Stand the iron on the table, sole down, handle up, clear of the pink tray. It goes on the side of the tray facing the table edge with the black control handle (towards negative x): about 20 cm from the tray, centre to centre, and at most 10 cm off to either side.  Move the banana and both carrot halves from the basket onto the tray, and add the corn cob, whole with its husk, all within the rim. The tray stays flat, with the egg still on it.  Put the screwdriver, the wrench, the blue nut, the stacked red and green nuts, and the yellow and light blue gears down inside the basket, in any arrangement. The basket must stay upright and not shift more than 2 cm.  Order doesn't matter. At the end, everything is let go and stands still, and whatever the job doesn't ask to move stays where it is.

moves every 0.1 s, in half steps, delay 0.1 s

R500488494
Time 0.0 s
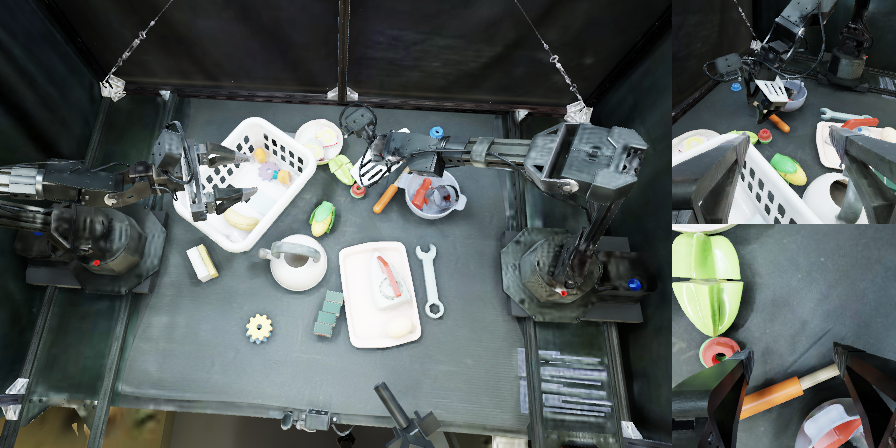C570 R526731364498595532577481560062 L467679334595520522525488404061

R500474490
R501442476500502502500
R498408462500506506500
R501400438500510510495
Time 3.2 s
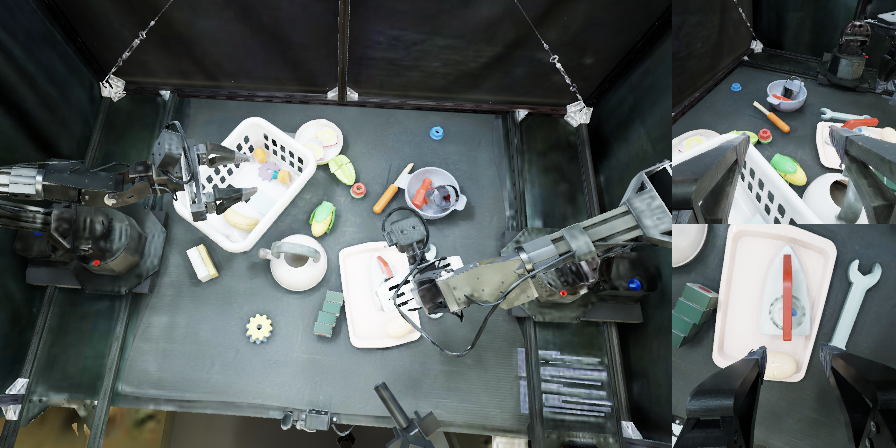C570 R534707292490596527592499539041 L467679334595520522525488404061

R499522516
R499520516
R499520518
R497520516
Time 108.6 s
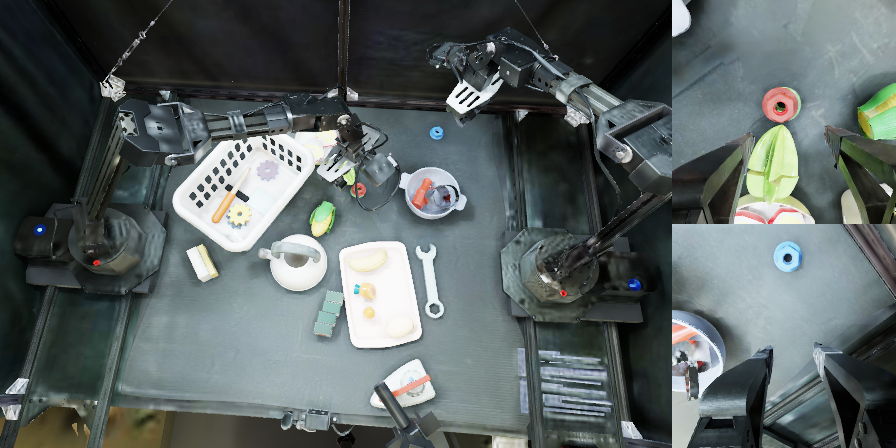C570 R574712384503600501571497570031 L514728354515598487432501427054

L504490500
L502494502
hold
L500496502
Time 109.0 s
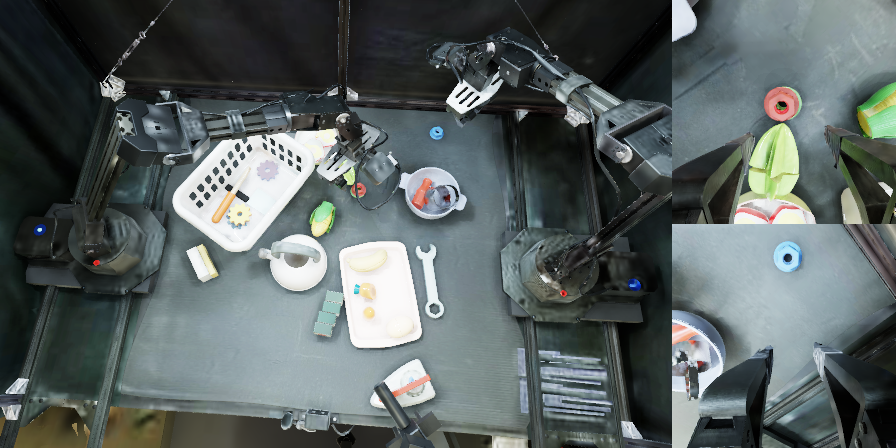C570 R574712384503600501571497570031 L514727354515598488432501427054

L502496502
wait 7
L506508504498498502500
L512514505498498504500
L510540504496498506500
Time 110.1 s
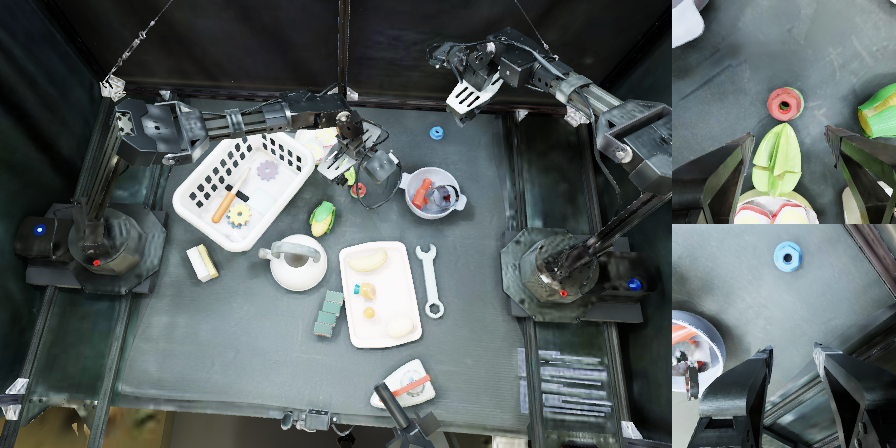C570 R574712384503600501571497570031 L516725354517598488432503427054

L506562498496498508500
L504564498498496508500
L502556498498496506500
L502552496498498506500
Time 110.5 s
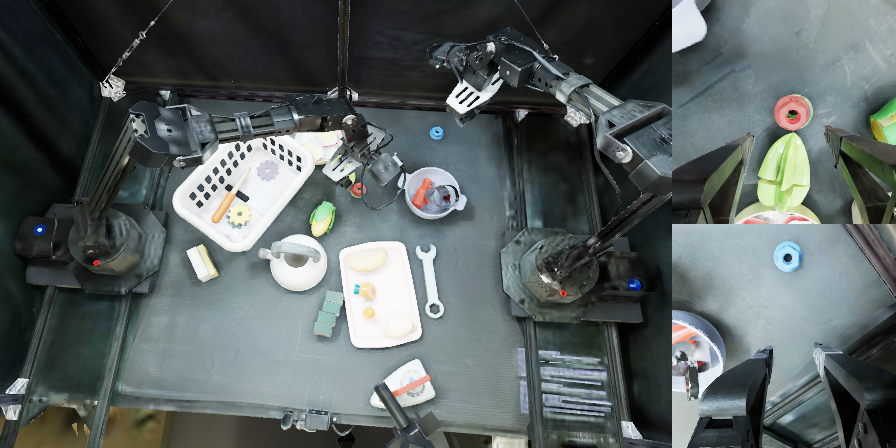C570 R574712384503600501571497570031 L517731354515598487432501426054

L502546494
L498546494
L500542494
L498542494
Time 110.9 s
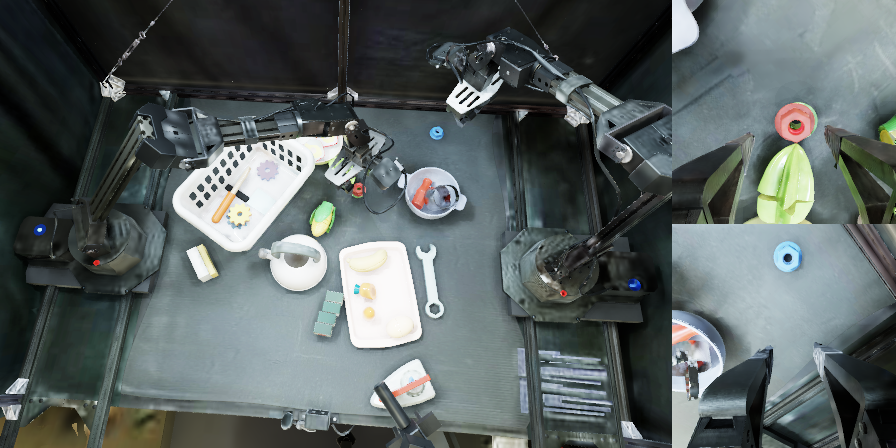C570 R574712384503600501571497570031 L518734354515598487432501426054

L498544492
L498538496
L496536494
L494528494
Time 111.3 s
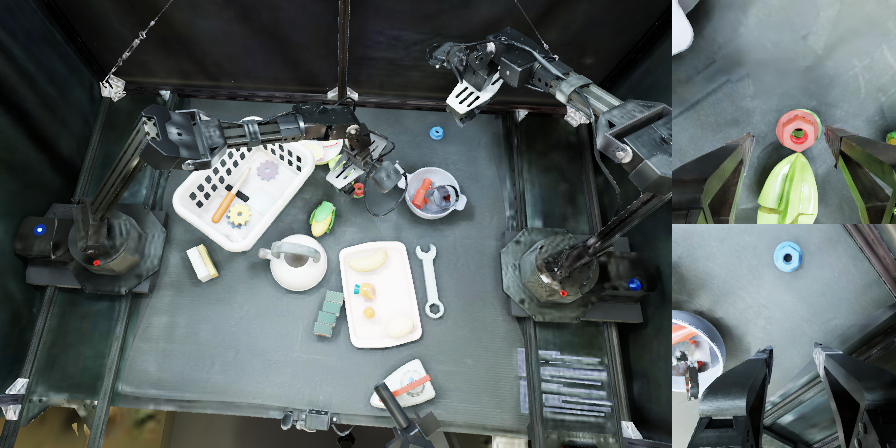C570 R574712384503600501571497570031 L519737354515598487432501426054

L496524496
L494526494
L494526496
L496518496
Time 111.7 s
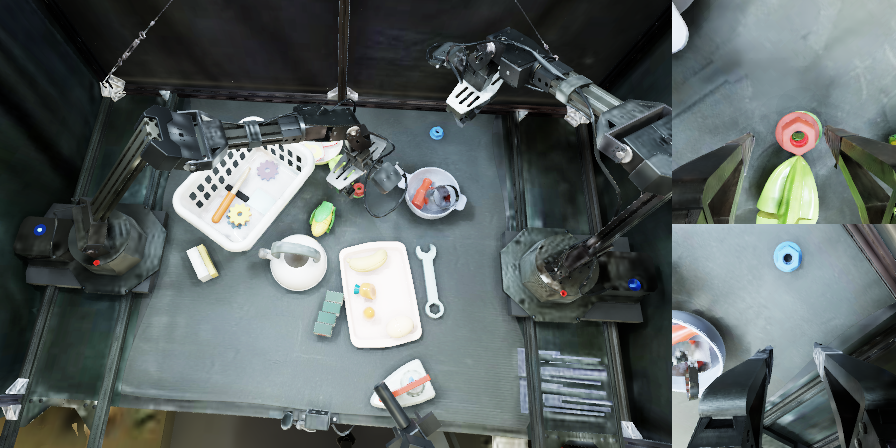C570 R574712384503600501571497570031 L519738354514598487432500426054

L496512496
L498506498
L498506498500498500460
L498504498500500500460
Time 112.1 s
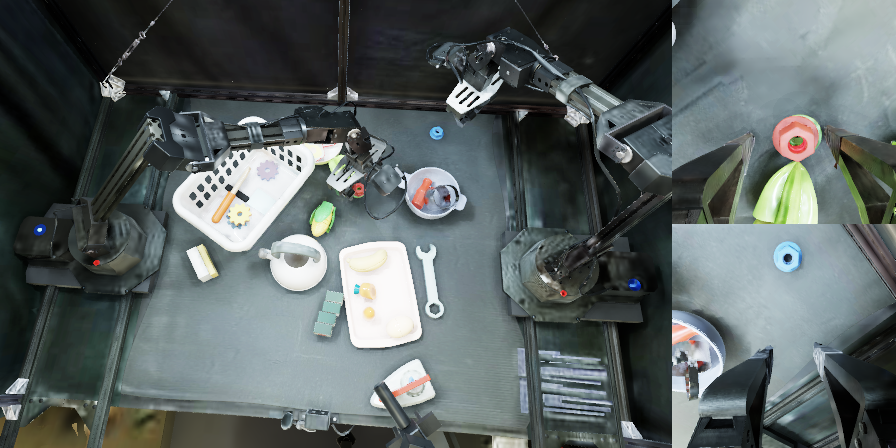C570 R574712384503600501571497570031 L518739353513598487433499426048

L496502500500500500460
L496502500500500502471
L496500500500500502471
L496500500500500500471
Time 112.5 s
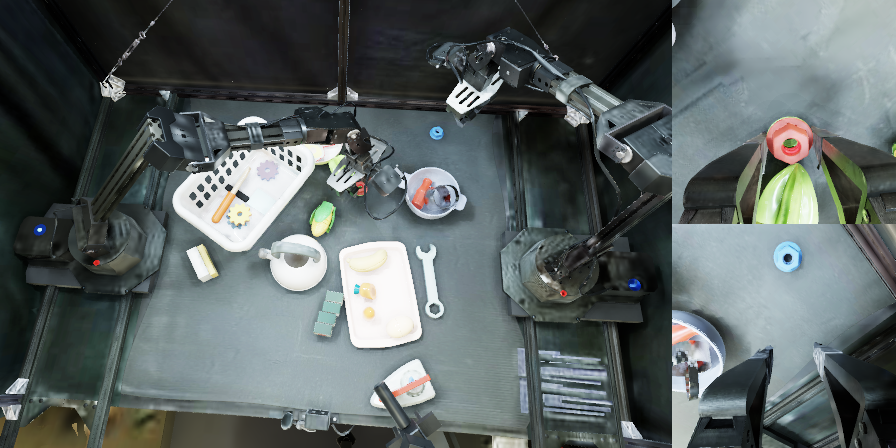C570 R574712384503600501571497570031 L519740353513598487433499426030

hold
L500486498
L498476494
L493436488
L489400484500498500490
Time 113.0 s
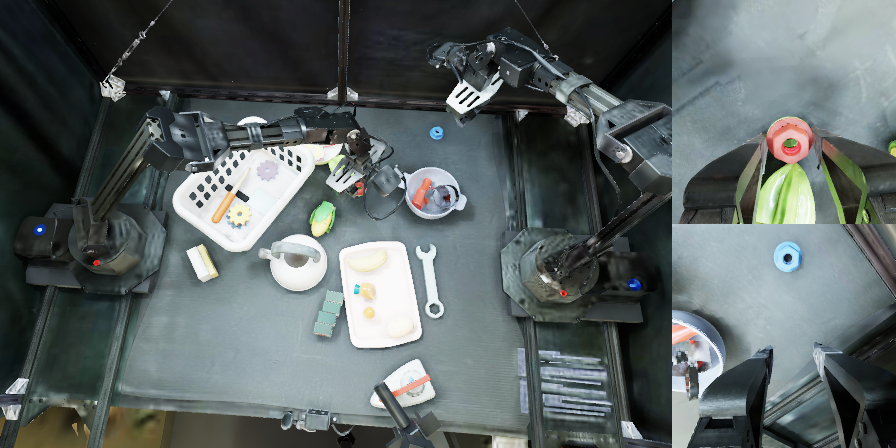C570 R574712384503600501571497570031 L517739352512598486433497426030

L483366483
L475352485504498496490
L463358486504496496490
L451372482
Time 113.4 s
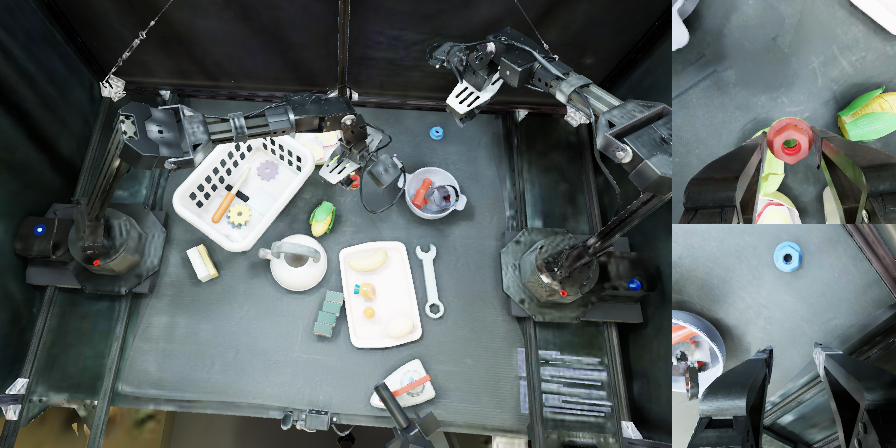C570 R574712384503600501571497570031 L512718349511598487435497424030

L441400479502496498490
L435418479
L433440477
L433452481502498498490
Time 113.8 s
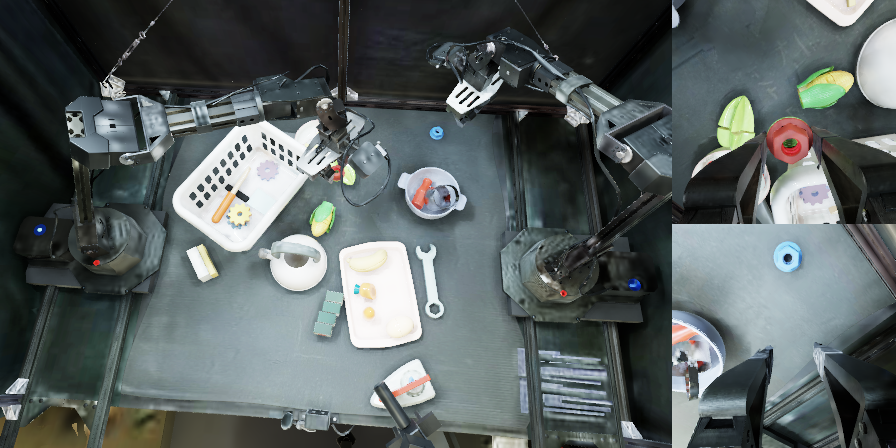C570 R574712384503600501571497570031 L501705346511599487436497423030

L433462481
L433468481502496498490
L433474481
L433482481
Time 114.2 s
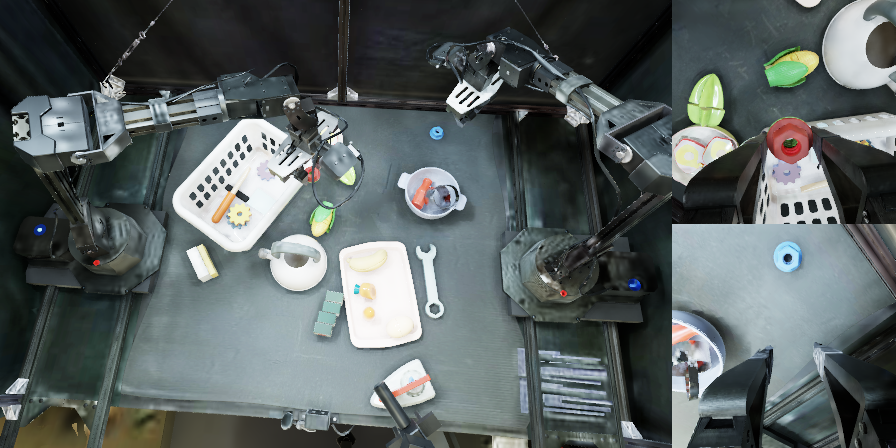C570 R574712384503600501571497570031 L489700342511599487437497422030

L431484481502498498490
L427488479
L425490478502498500490
L423494480
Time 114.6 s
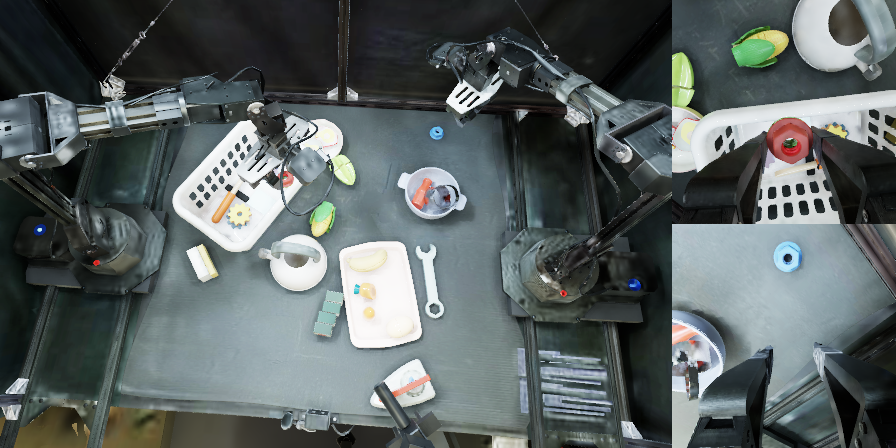C570 R574712384503600501571497570031 L478699339511599488438497422030

L425500482502496500490
L427508481
L443532487500496502490
L457552490
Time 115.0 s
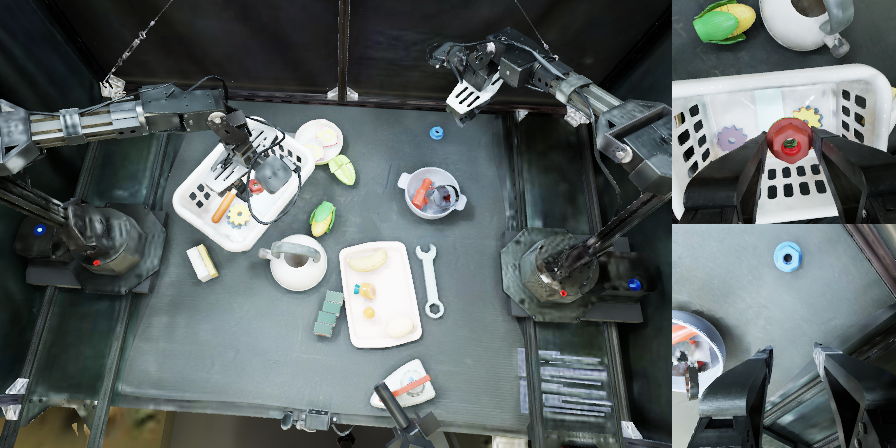C570 R574712384503600501571497570031 L463700334511599489439498421030

L478572493500496502490
L488582495
L498566498
L504570496500498502490
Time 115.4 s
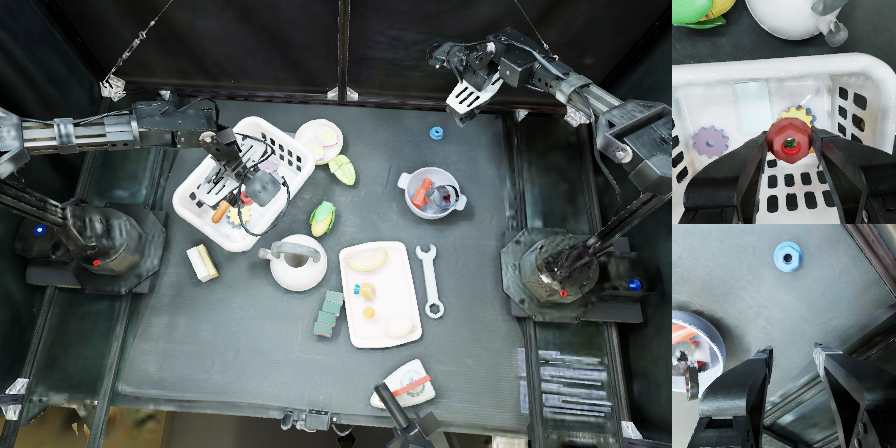C570 R574712384503600501571497570031 L460711333512599489441498419030

L504582494
L504568496
L504564496
L504560496
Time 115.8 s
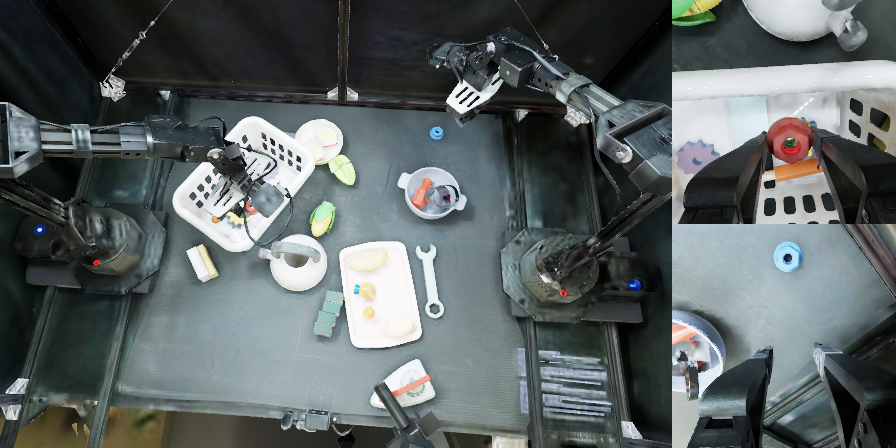C570 R574712384503600501571497570031 L460720333512599490442498419030

L504558496
L502544498
L504536498
L502536498
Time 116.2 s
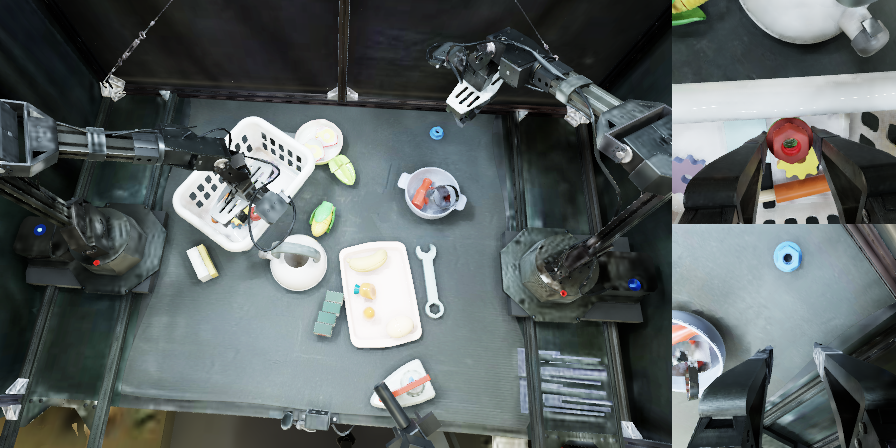C570 R574712384503600501571497570031 L461727332512599490442498419030

L500536496
L500530498
L500528498
L500528498
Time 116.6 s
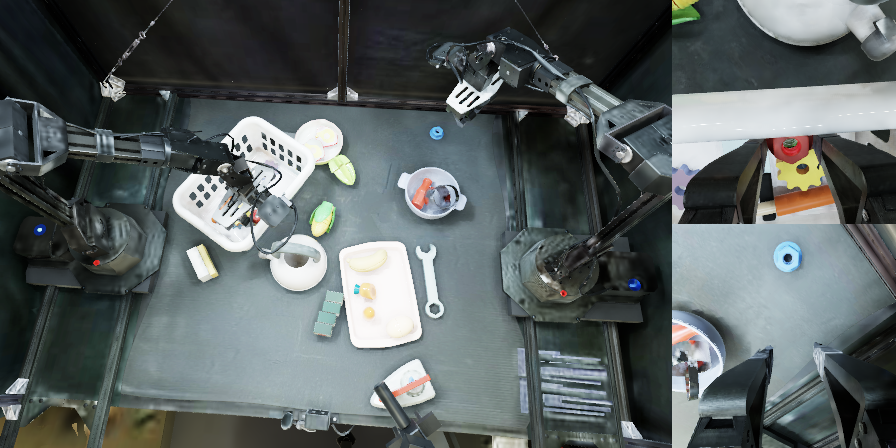C570 R574712384503600501571497570031 L461731332512599490442498419030

L500528498
L498526498
L496522498
L498516498
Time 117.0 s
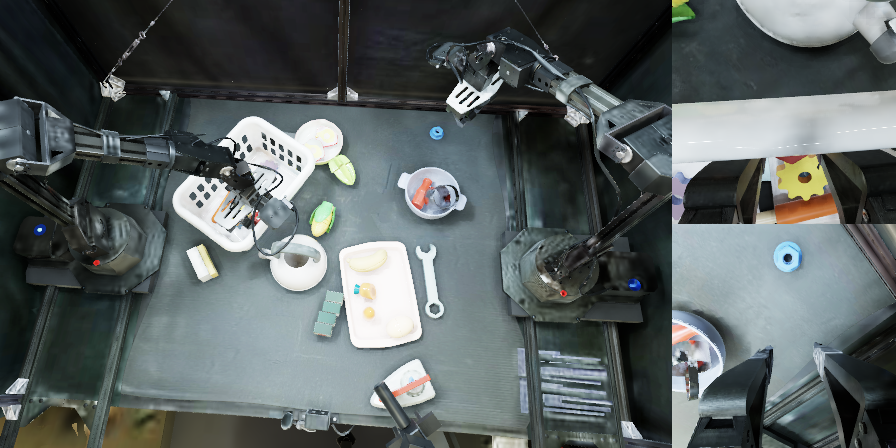C570 R574712384503600501571497570031 L461733332512599490442498419030

L498512498
L498512498
L498512498500502504516
L500510498500502502516
L498508500500502502514
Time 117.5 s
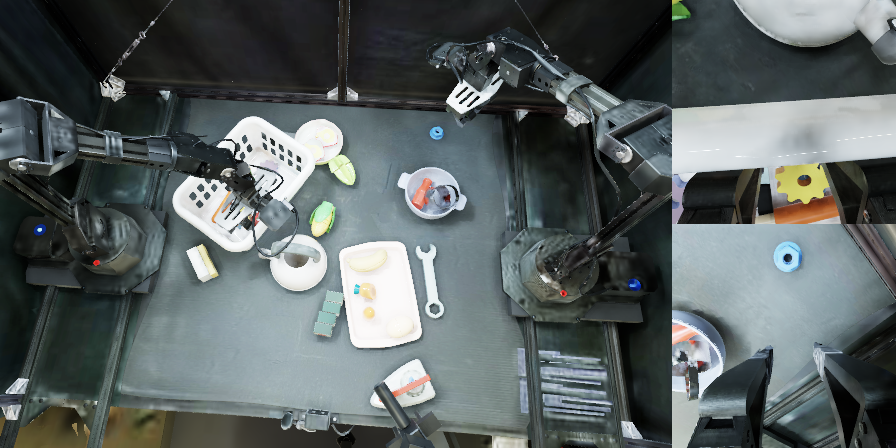C570 R574712384503600501571497570031 L461734332511599490442498419036

L498504500
hold
hold
hold
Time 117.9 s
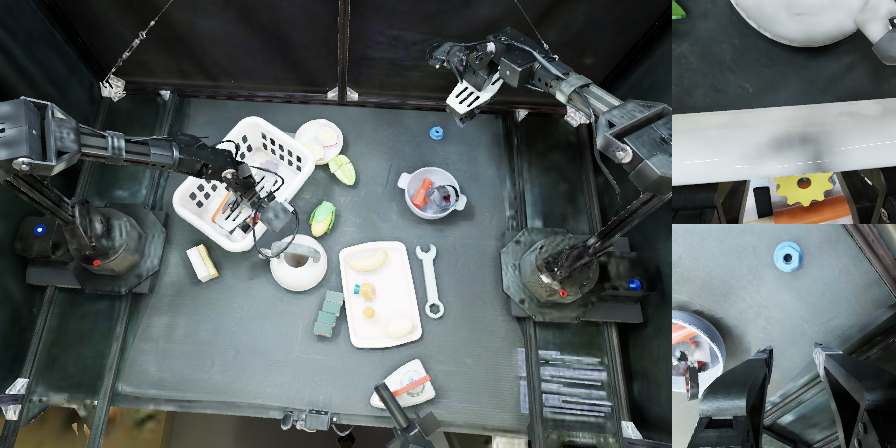C570 R574712384503600501571497570031 L461735331510599489441498419044

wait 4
R500496510504494506506 L498490498
R501488520509488512506 L498478500
R504494534513480517511 L494454498
R504502544515478521508 L494430498
R500518534515478521510 L496412496502498494500
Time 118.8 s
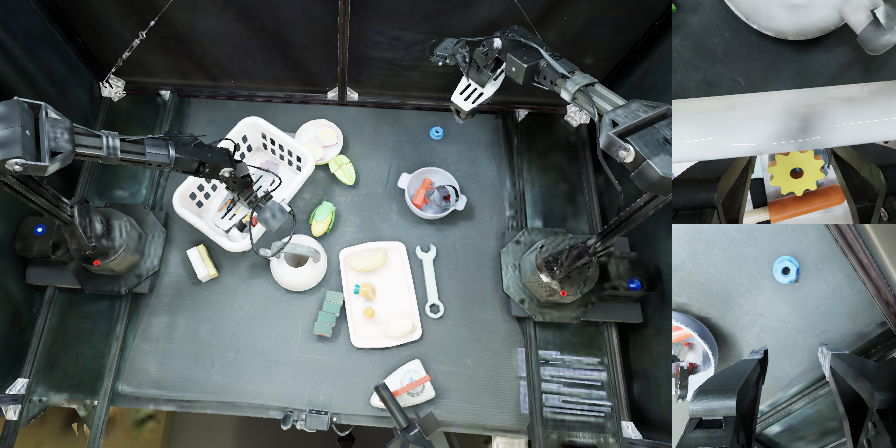C570 R573711388495600507562498578043 L459730331508599489440496420044

R495530522515480519506 L498406494502498494500
R492524508511488514500 L502432494
R492524504511488512500 L502432490
R490528504511486514500 L501422482502498494500
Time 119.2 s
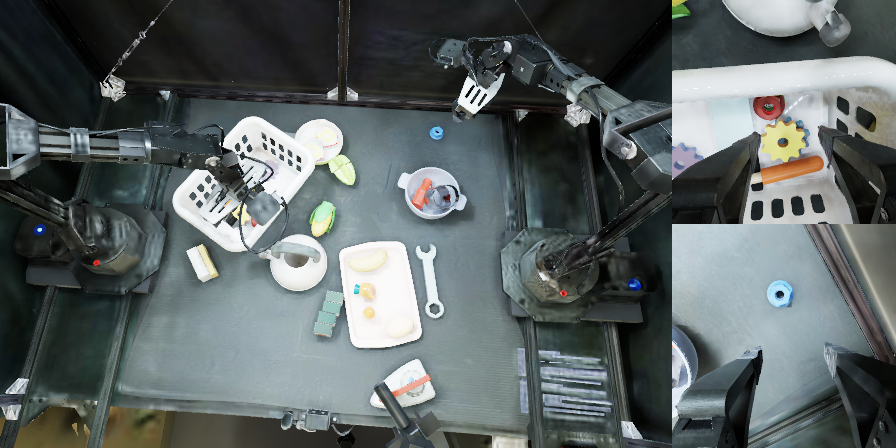C570 R572715391485598513553497585048 L457719330508599489441496419044

R494522504509488512500 L501430482502500494500
R494528506506494510500 L503430474502500494500
R492536506506496508500 L504424466502500494500
R490542504504494506500 L506424462502500494500
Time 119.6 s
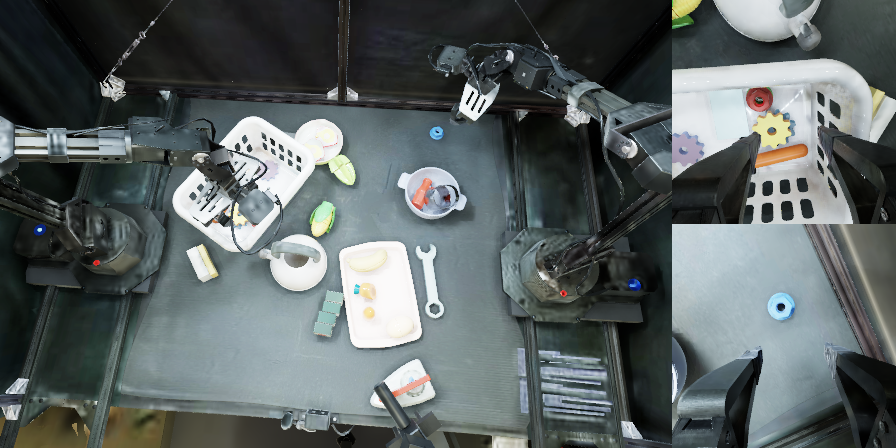C570 R570718392478596517548495588048 L456710326509599490441497419044

R490548504 L504428452502500494500
R488552503 L505430446502498494500
R490544500 L508442454502500494500
R494528498 L505450448
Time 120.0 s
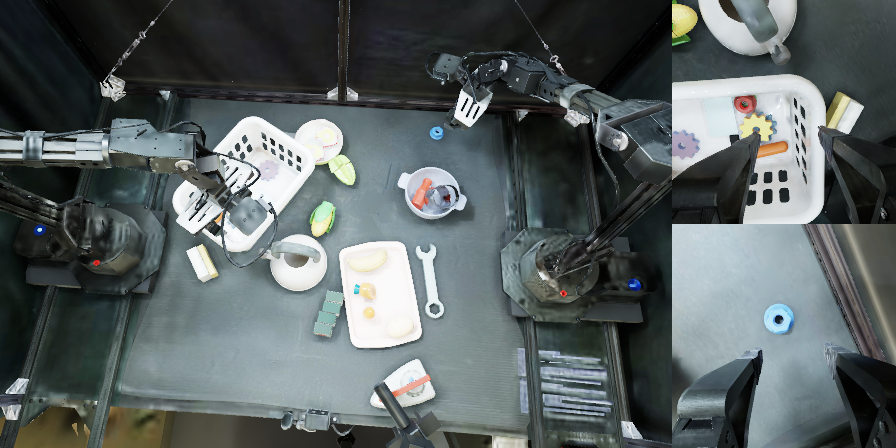C570 R569725394476595519546494588048 L455700317509599491441498420044

R494514496 L503452442
R496510494 L505452430500500494500
R494508492 L505456428502500494500
R496508494 L504462426502500494500
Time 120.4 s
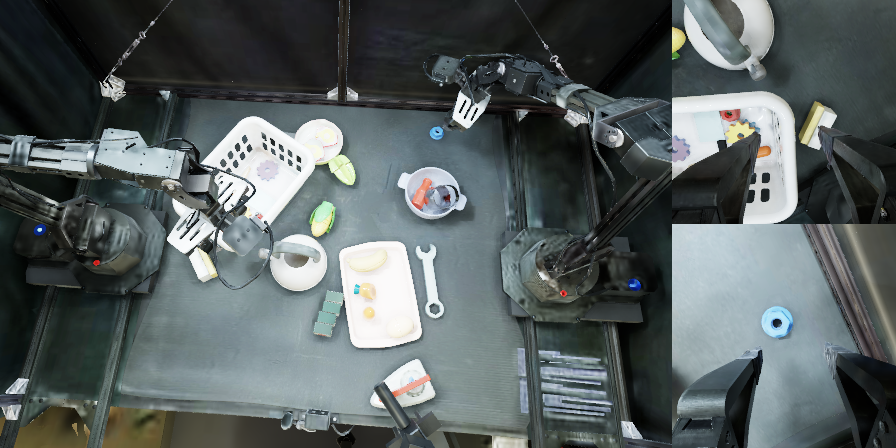C570 R569727394476595519547494588048 L455694307509599491441498419044

R496510492 L506466426500500492500
R496506496 L506470426500500494500
R498504496 L506474426
R498502496 L506478422
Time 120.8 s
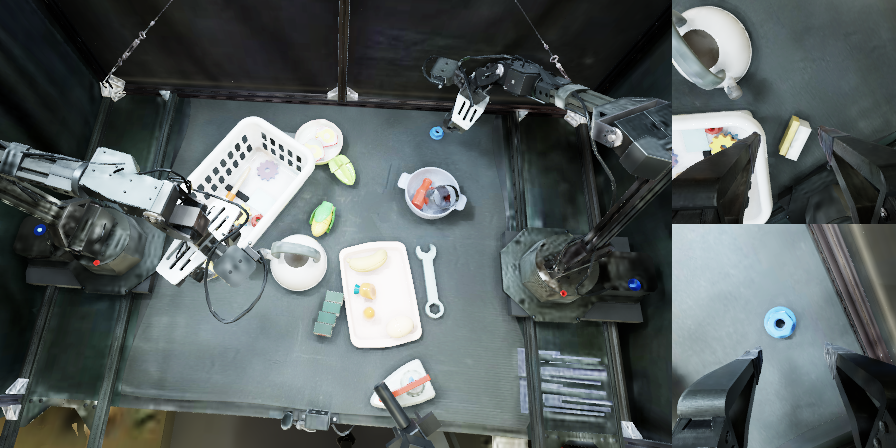C570 R568728394476595518546495589048 L454690293511599492441500419044

L506480420
L507482446
L506486452
L508486456
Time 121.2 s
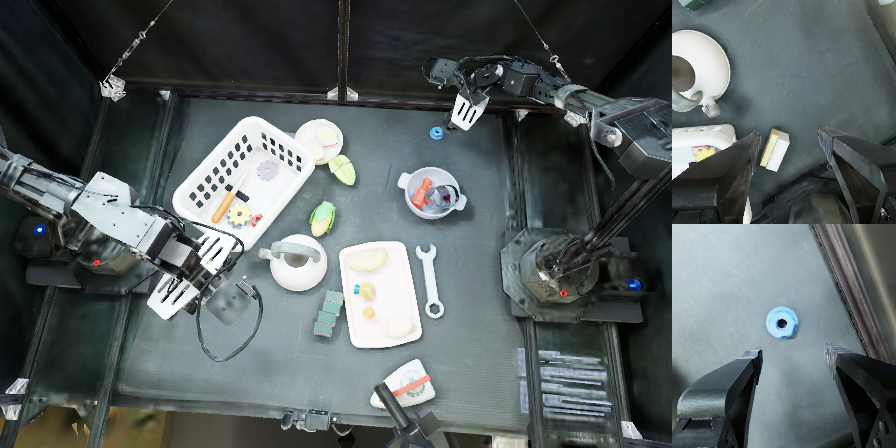C570 R568728393476595518546495589048 L454688283511599492440500420044

L508488454500498494500
L506488462
L509490470
L511494473
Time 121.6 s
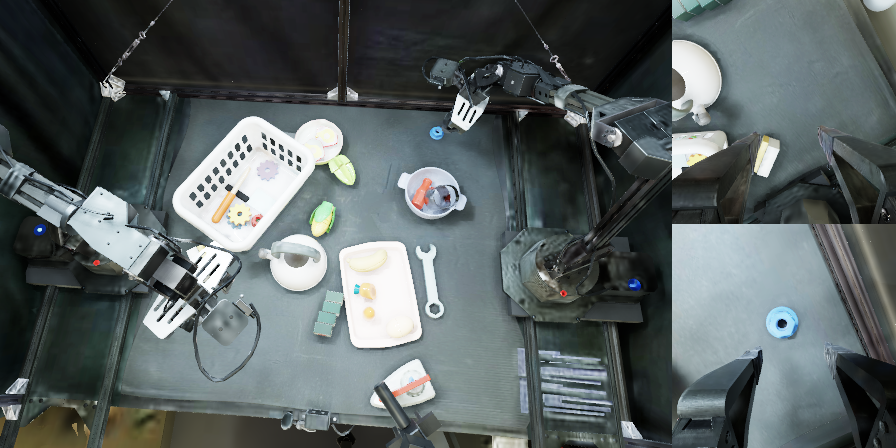C570 R568728393476595518546495589048 L454688276512599493440501420044

L513496475
L511496475
L511494477
L509494482
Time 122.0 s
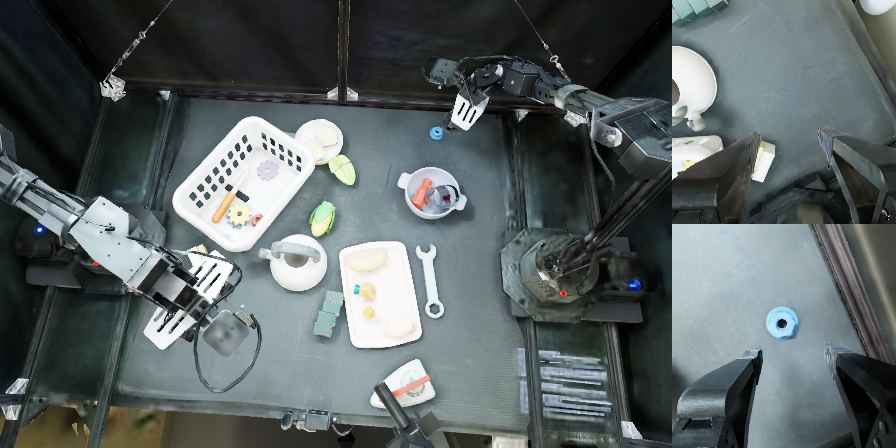C570 R568728393476595518546495589048 L454689273512599493441501420044

L511494483
L511496483
L509494486
L508492492
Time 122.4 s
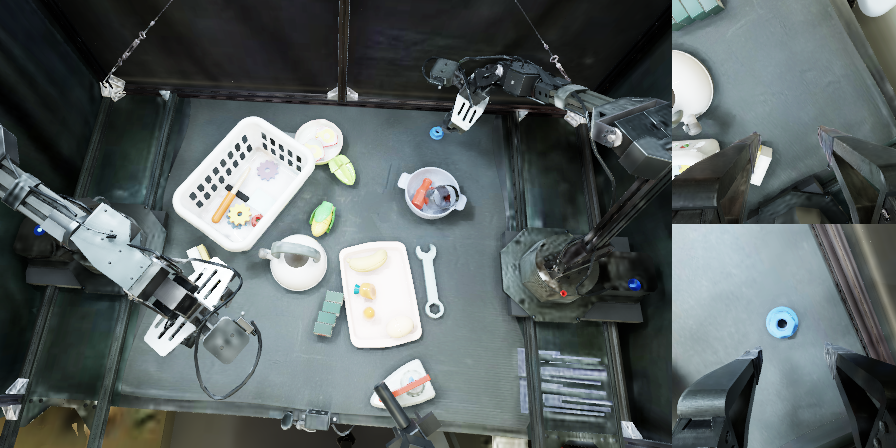C570 R568728393476595518546495589048 L454690271512599493441501420044

L510490496
L510488494
L510488496
L510490496
L508492498
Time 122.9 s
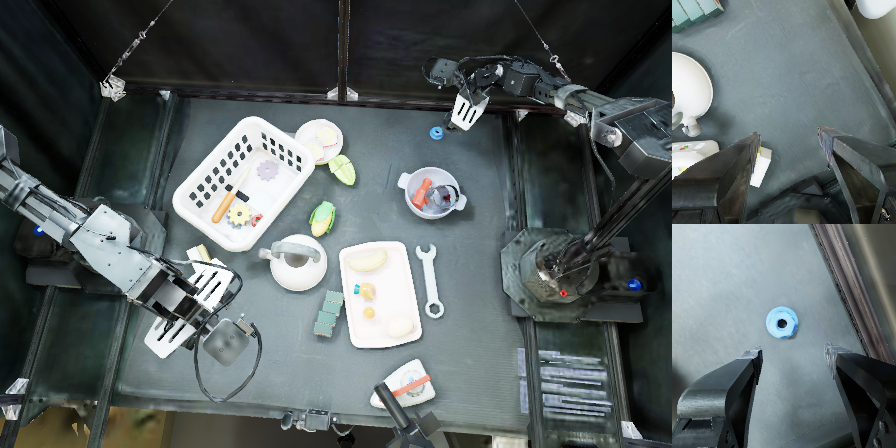C570 R568728393476595518546495589048 L455689270513599493441502419044

L506496498
hold
hold
hold
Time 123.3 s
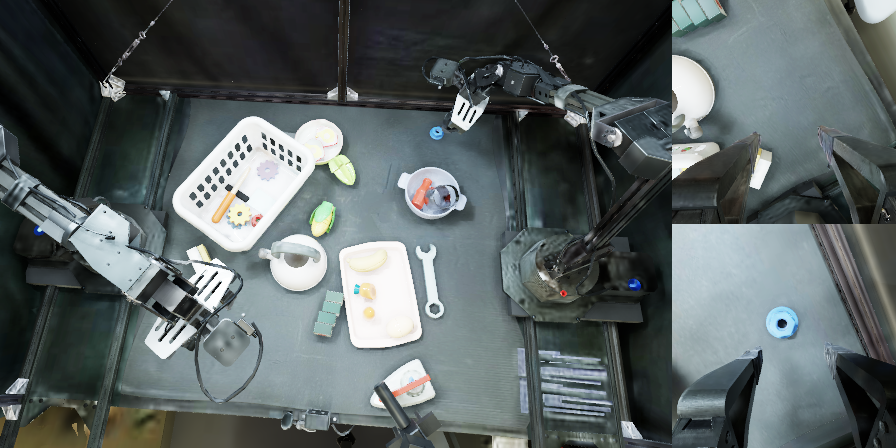C570 R568728393476596518546495589048 L456689270514599492441502419044

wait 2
R500502498
R496506492
R494508492
R492512490
R492512492
R494514496
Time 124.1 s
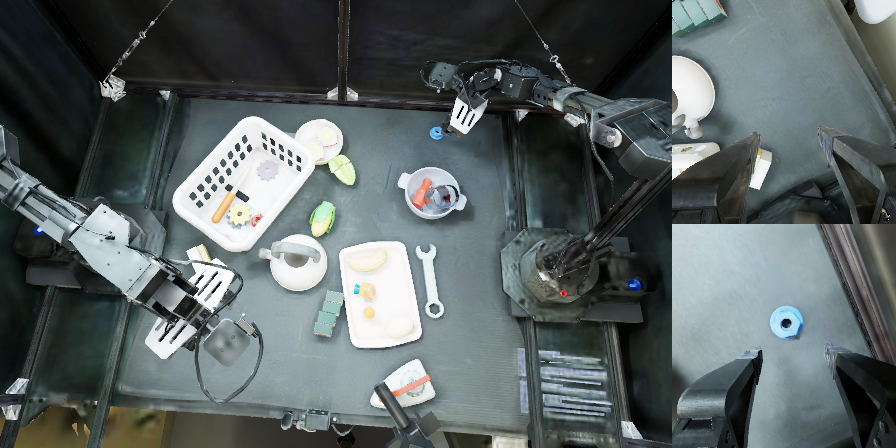C570 R568729392476595518546495589048 L456689270514599492441502419044

R492516498
R494516496
R492516496
R494518498
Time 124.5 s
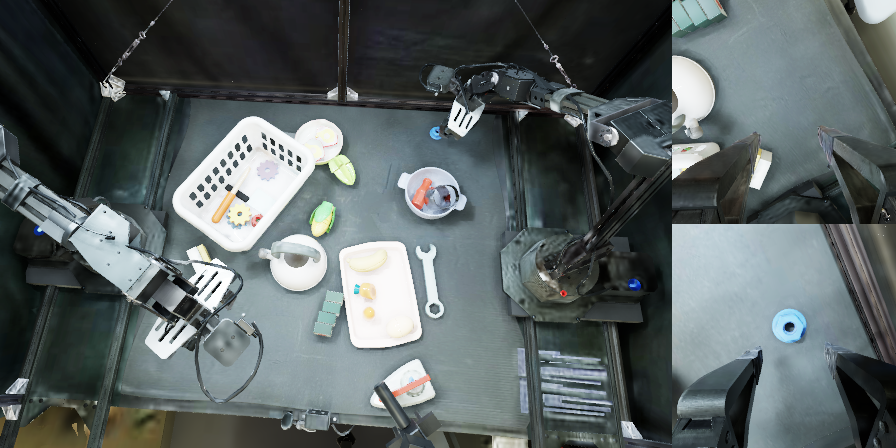C570 R567732392476595518546495588048 L456689270514599492441502419044

R492516500
R492516502
R492518500
R494514500
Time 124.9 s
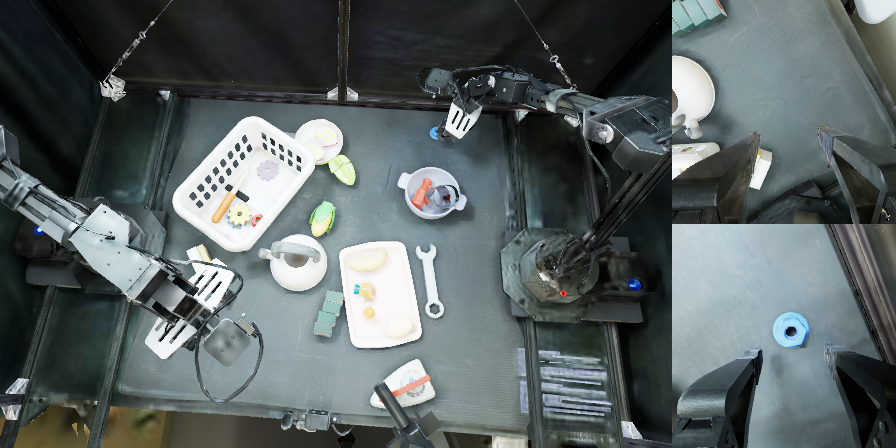C570 R566734392476595518546495588048 L456689270514599492441502419044

R494514502
R492516502
R494516502
R494514502
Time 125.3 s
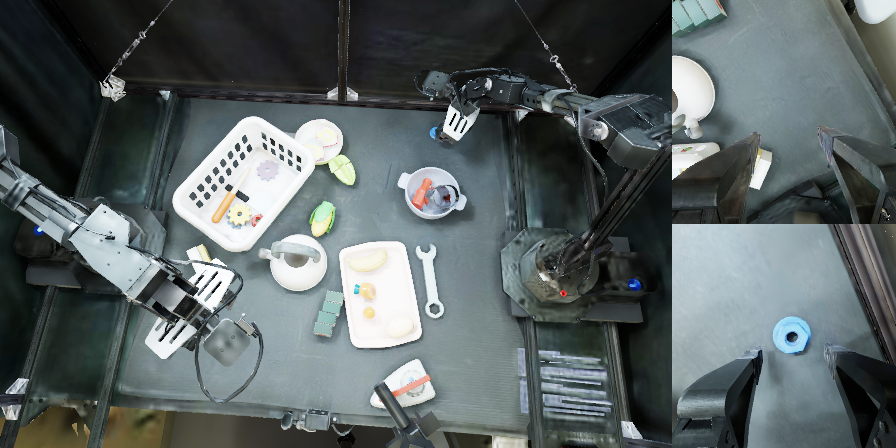C570 R566737392476596518546495588048 L456689270514599492441502419044

R492514502
R492516502
R490514504
R492514502
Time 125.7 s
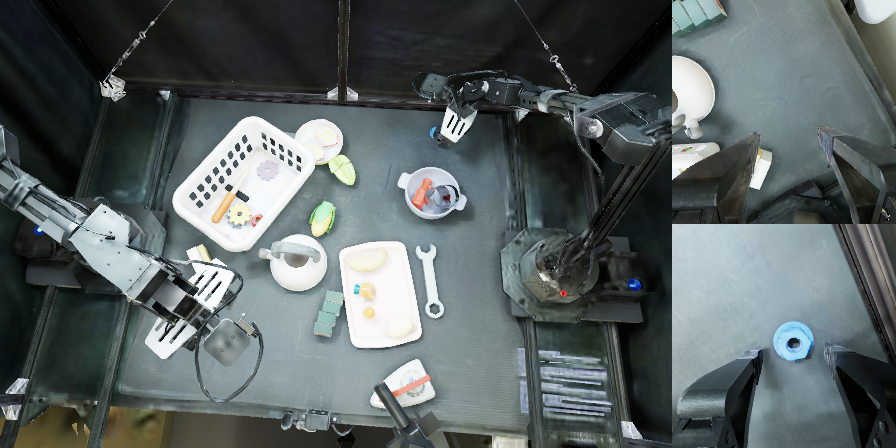C570 R565739393476596517546495588048 L456689270514599492441502419044

R494514504
R492514504
R500500500
R500500500
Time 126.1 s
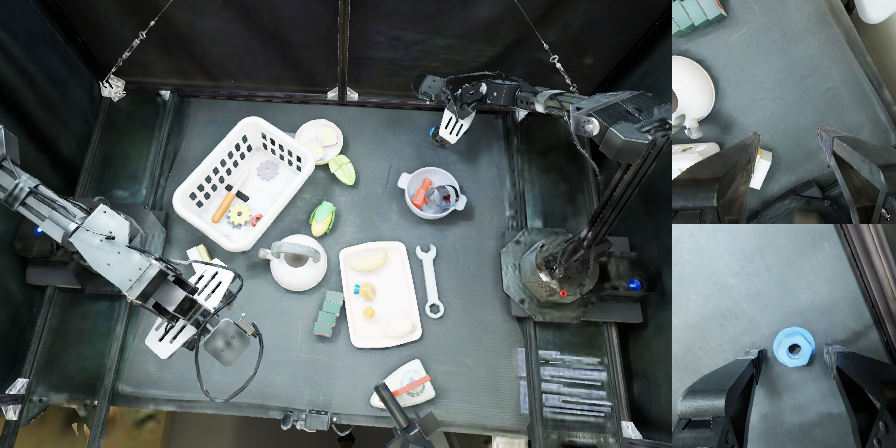C570 R564740393476595518547495588048 L456689270514599492441502419044

R500498502
R500496500
hold
R498496502500500500460
R500496502500500500460
R498496504502500500464
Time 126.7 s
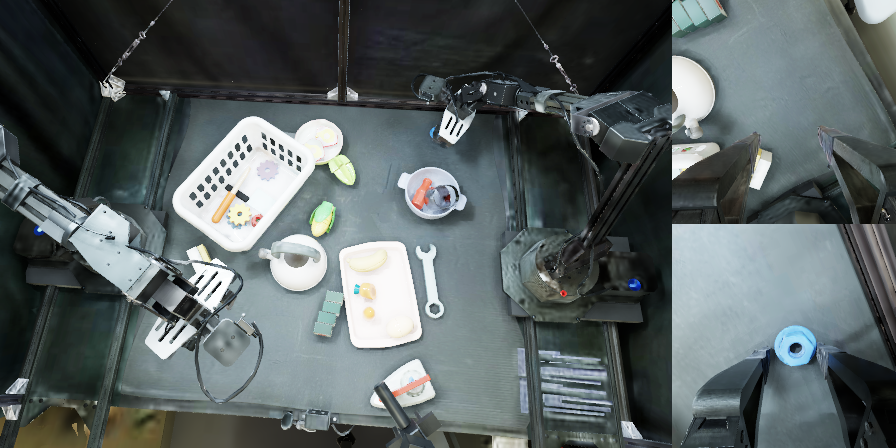C570 R565740393476596517546496589032 L456689270514599492441502419044

R498498502502500500473
R498498504502500500473
R500498502500500500473
R500498504
hold
hold
R498496502
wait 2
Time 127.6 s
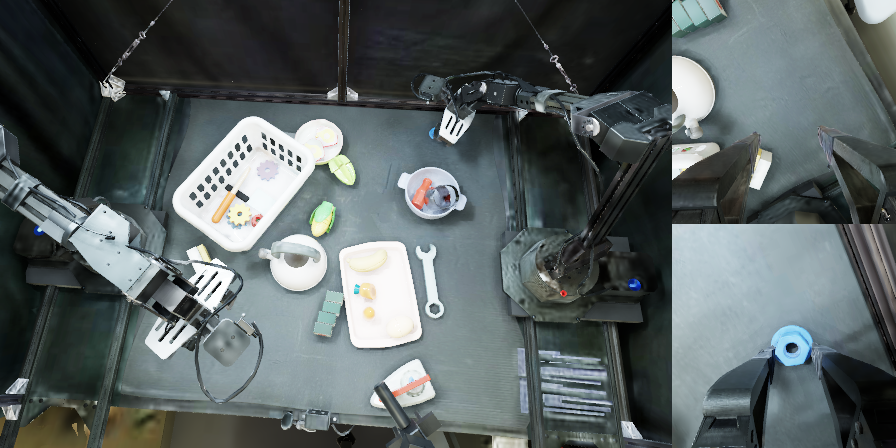C570 R565740393476596517546495589028 L456689270514599492441502419044

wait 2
R498486498
R496474496
R490456492
R484444493
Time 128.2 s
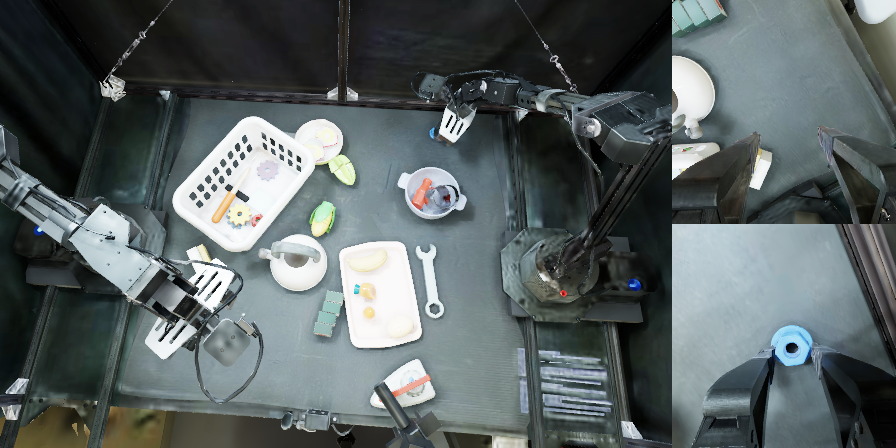C570 R564737392477596516547496588028 L456689270514599492441502419044

R457426480504498502490
R437414471
R416406462504498504490
R408406458504498504490
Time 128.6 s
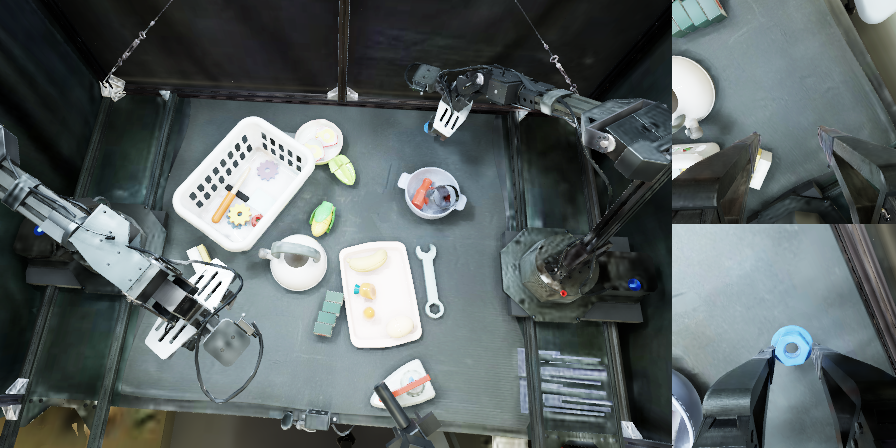C570 R555724387475595517548496588028 L456689270514599492441502419044

R406410458504498504490
R402412461504498504490
R410428464504496504490
R422442470504496504490
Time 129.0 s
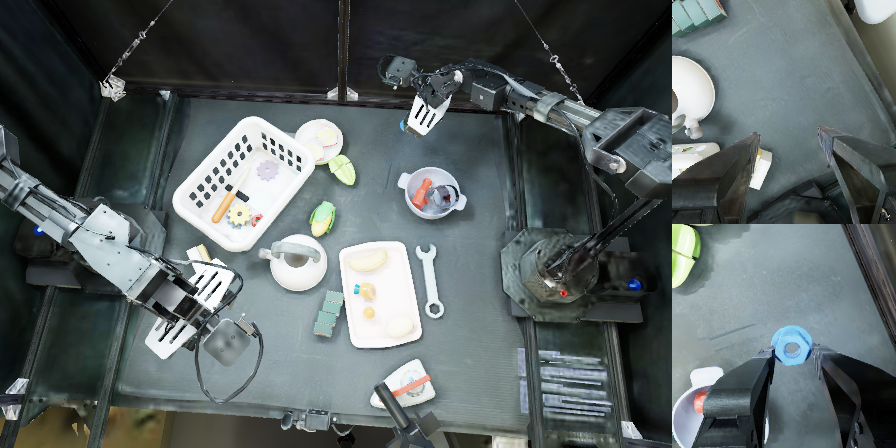C570 R538711380473595518548497588028 L456689270514599492441502419044

R429450473504498504490
R451464482
R449474482
R441478479
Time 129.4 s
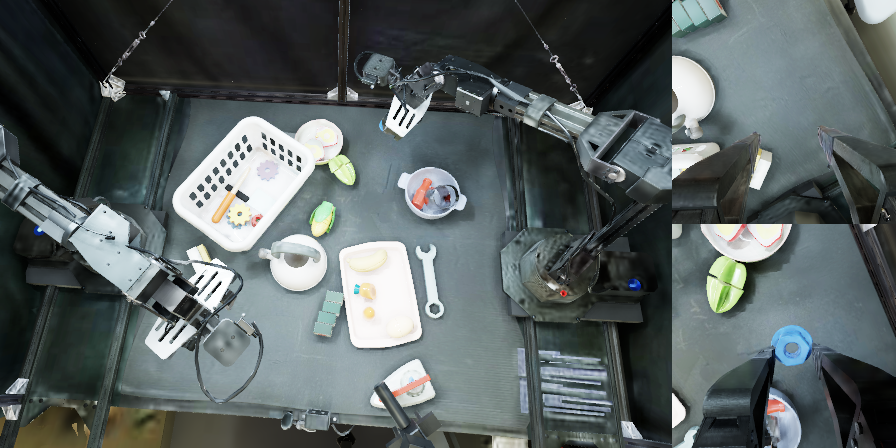C570 R528704376472594519547497588028 L456689270514599492441502419044

R429478473502500502490
R447484479
R445490483
R437490483
